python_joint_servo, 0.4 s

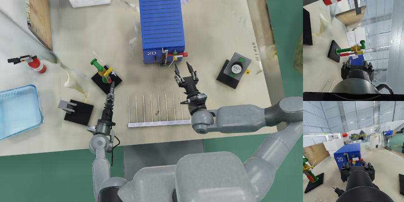R joints 9 42 -86 120 76 30 66, 540 -88 184, 94 18 -29, 14 -98 -16, 57. L joints 87 -74 -39 -110 -93 16 4, 474 242 150, 97 -22 -9, 5 -18 98, 63. Camera 109 85 1492, 20 -1 -98, -8 -100 0
right.servo_j([0.150, 0.732, -1.499, 2.090, 1.324, 0.518, 1.149])
right.gripper.move(0.057)
left.servo_j([1.526, -1.297, -0.679, -1.913, -1.628, 0.281, 0.072])
left.gripper.move(0.063)

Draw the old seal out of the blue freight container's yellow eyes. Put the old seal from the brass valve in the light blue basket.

right.servo_j([0.106, 0.718, -1.448, 2.090, 1.309, 0.486, 1.140])
right.gripper.move(0.056)
left.servo_j([1.499, -1.303, -0.662, -1.868, -1.785, 0.277, 0.071])
left.gripper.move(0.061)
